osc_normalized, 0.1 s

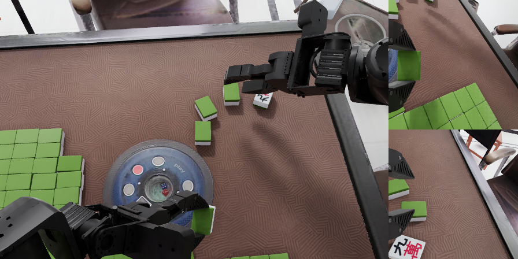R 648 -101 80, 42 55 -72, -2 -79 -61, 50. L 346 8 83, 29 -60 -74, -84 20 -50, 49. Camera 161 28 752, 49 -3 -87, -7 -100 0

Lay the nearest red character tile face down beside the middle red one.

[0.019, -0.005, -0.016, -0.118, -0.013, -0.017, 0.09, -0.017, 0.001, -0.015, 0.052, 0.094, 0.062, 0.88]
